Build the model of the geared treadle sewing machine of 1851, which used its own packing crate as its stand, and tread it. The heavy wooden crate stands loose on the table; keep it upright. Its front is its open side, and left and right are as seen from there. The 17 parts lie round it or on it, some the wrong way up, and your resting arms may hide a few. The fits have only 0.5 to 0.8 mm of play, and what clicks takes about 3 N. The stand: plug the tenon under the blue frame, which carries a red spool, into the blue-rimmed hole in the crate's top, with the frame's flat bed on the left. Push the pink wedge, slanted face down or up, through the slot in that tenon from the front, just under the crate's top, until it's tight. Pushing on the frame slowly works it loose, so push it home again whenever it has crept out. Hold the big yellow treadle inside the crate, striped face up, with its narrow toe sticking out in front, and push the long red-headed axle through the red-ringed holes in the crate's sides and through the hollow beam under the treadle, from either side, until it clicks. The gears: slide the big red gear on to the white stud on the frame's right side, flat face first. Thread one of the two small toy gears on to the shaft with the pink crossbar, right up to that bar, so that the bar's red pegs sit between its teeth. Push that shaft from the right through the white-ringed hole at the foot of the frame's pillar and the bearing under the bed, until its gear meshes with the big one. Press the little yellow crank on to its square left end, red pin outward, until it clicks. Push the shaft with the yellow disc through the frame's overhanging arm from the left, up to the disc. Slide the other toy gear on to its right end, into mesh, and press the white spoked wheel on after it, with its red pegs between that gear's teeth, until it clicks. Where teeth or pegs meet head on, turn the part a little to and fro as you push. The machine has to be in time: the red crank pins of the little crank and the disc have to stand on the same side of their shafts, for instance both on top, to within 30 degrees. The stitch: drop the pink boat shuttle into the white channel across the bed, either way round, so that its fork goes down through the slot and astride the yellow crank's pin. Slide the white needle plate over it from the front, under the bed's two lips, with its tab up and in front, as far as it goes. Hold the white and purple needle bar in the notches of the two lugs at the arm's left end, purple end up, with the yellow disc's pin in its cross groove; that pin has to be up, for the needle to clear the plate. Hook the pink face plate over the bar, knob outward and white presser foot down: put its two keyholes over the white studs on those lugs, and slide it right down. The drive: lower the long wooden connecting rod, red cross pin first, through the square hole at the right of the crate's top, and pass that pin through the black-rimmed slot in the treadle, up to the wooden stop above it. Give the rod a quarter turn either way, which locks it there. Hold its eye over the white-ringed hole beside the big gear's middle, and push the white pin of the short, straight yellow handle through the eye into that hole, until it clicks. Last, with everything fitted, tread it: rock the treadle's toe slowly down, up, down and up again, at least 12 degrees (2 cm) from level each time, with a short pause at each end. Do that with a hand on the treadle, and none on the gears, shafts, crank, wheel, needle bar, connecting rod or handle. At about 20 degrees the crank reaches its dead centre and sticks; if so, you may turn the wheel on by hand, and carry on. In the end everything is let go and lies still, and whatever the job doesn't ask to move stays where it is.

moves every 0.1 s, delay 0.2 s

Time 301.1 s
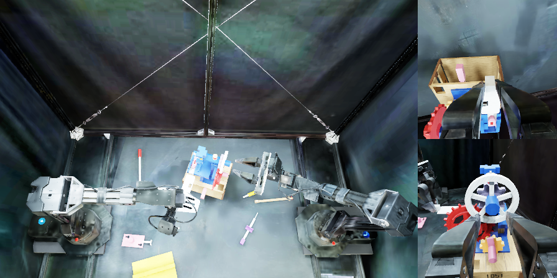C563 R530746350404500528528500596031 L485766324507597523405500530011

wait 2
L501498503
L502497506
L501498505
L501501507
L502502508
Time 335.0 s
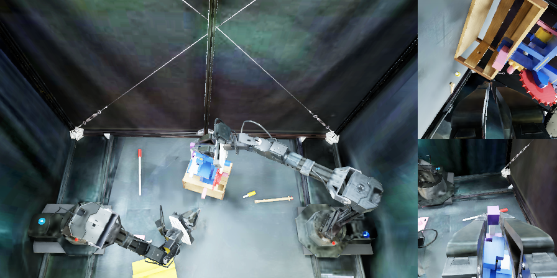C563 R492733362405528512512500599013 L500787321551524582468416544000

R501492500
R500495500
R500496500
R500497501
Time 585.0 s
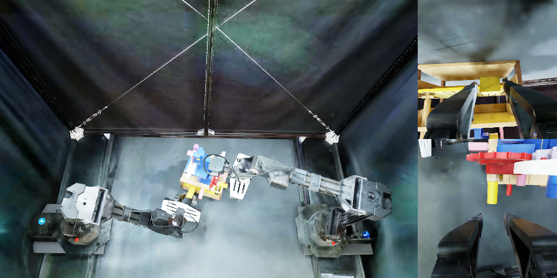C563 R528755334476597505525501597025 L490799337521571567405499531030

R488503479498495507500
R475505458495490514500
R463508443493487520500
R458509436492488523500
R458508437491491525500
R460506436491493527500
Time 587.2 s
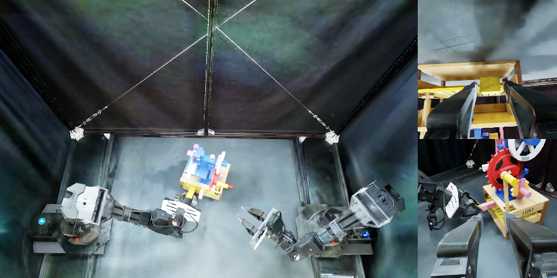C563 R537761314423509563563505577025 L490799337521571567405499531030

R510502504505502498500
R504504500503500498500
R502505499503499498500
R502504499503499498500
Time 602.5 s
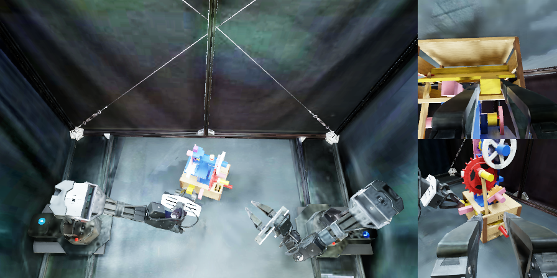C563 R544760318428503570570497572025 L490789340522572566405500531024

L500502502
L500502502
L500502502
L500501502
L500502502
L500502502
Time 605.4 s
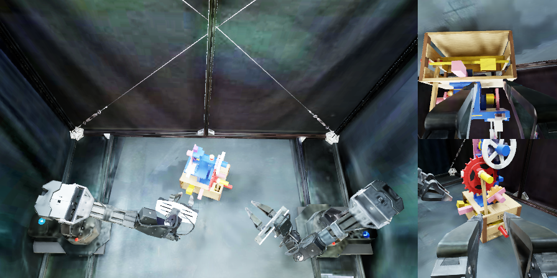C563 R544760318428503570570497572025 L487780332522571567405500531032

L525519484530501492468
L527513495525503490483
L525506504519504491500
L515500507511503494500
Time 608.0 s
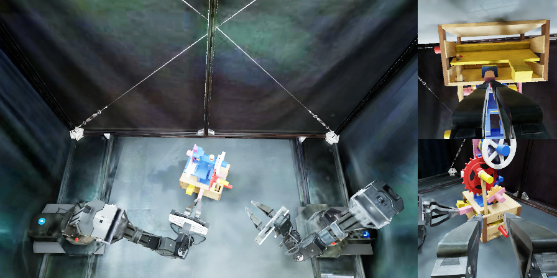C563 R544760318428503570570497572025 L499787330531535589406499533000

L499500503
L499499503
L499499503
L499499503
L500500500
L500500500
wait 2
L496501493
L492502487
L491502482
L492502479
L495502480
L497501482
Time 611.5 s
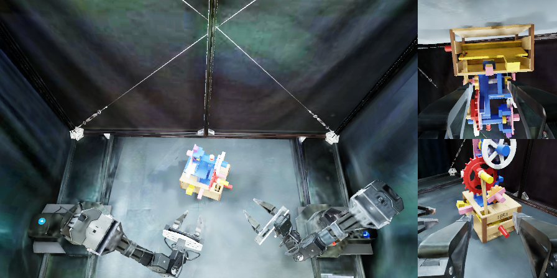C563 R544760318428503570570497572049 L495786315531535589406498533046

L495492489
L497493490
L497493491
L498493492
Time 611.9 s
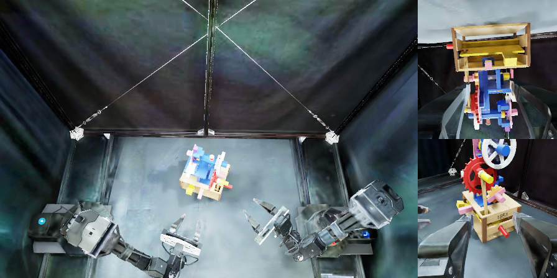C563 R544760318428503570570497572049 L493784311530535589406498533050

L497493492
L498494492
L499495496
L500495499
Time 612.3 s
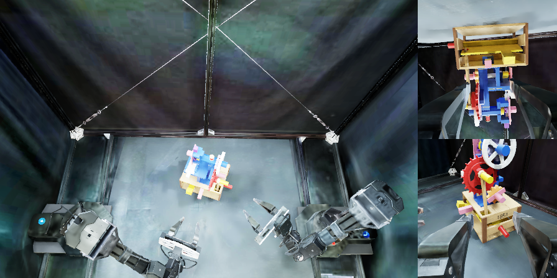C563 R544760318428503570570497572049 L492784309530535589406498533050

L500495500
L500495500
L500496500
L500498500
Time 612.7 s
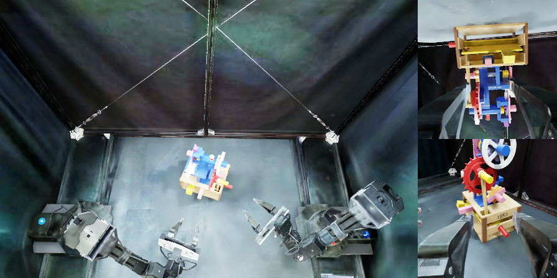C563 R544760318428503570570497572049 L492783308531535589406498533050

hold
hold
hold
hold
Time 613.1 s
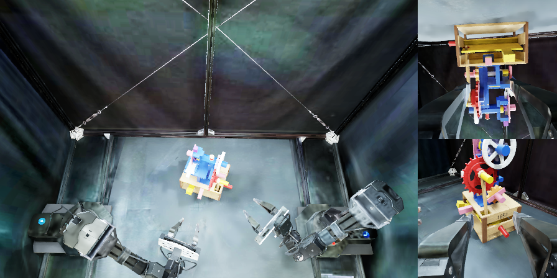C563 R544760318428503570570497572049 L492783308531535588406499533050

hold
hold
hold
hold
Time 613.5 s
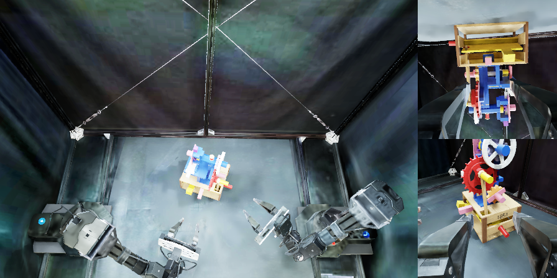C563 R544760318428503570570497572049 L492783308531535588406499533050

hold
hold
hold
hold
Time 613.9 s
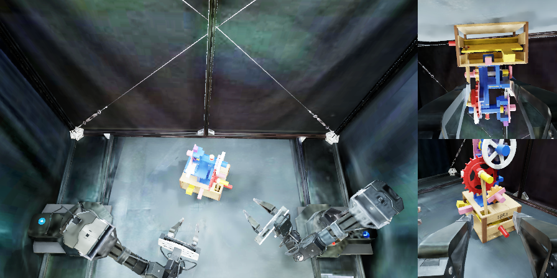C563 R544760318428503570570497572049 L492783308531535588406499533050

hold
hold
hold
hold
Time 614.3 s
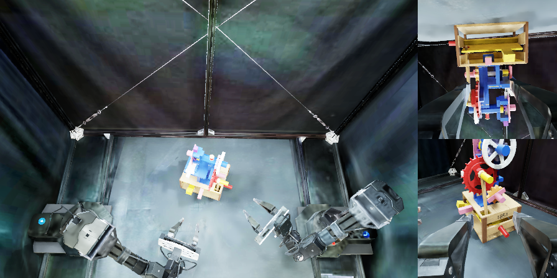C563 R544760318428503570570497572049 L492783308531535588406499533050

done
